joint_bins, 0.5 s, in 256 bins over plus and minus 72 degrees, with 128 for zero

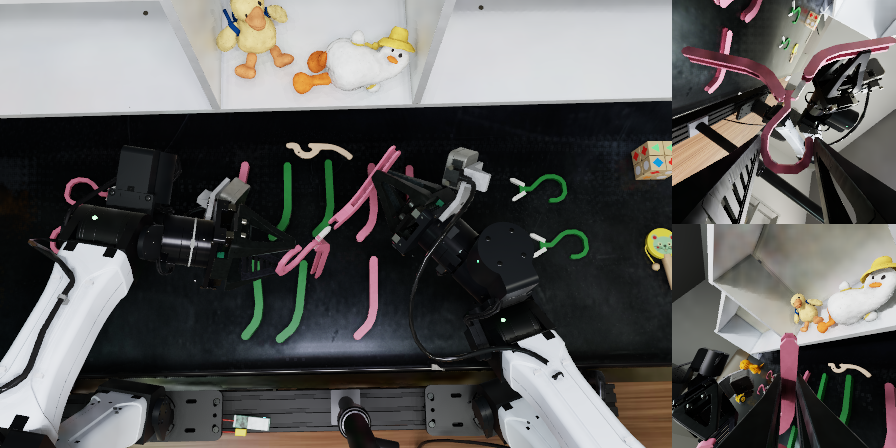R joints 19 57 16 35 -24 44, 292 -82 218, 74 66 -11, 40 -57 -72, 11. L joints -10 76 48 -46 73 -42, 202 48 200, -9 -95 -29, 42 -30 86, 46. Camera 67 -9 891, 24 -2 -97, -2 -100 1

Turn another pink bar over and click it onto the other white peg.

131 128 128 127 127 128 0 128 128 128 128 128 128 0
